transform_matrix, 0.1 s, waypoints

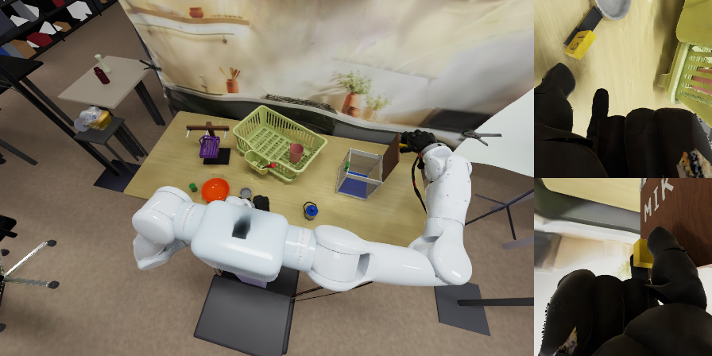R 563 -507 341, 29 55 -78, -95 27 -17, 14, tips 19 -129 204, 13 -159 187, -4 -126 111, 10 -126 101, 20 -115 89. L 250 55 85, 9 30 -95, 62 -76 -18, 33, tips 6 135 199, 15 173 190, -1 135 104, 16 126 89, 28 121 85. Camera -138 -92 1042, 50 12 -86, 24 -97 0
right matrix: -0.119 -0.948 0.295 0.563 -0.791 0.270 0.549 -0.507 -0.600 -0.168 -0.782 0.341; gripper: 0.014; thumb: 0.019 -0.129 0.204; index: 0.013 -0.159 0.187; middle: -0.004 -0.126 0.111; ring: 0.010 -0.126 0.101; little: 0.020 -0.115 0.089
left matrix: 0.777 0.623 0.093 0.250 0.576 -0.763 0.295 0.055 0.255 -0.176 -0.951 0.085; gripper: 0.033; thumb: 0.006 0.135 0.199; index: 0.015 0.173 0.190; middle: -0.001 0.135 0.104; ring: 0.016 0.126 0.089; little: 0.028 0.121 0.085

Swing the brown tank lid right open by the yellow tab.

right matrix: -0.119 -0.948 0.296 0.561 -0.746 0.282 0.604 -0.525 -0.656 -0.149 -0.740 0.336; gripper: 0.000; thumb: 0.019 -0.128 0.204
left matrix: 0.778 0.622 0.094 0.250 0.574 -0.763 0.296 0.054 0.256 -0.176 -0.951 0.085; gripper: 0.032; thumb: 0.005 0.135 0.199; index: 0.014 0.173 0.190
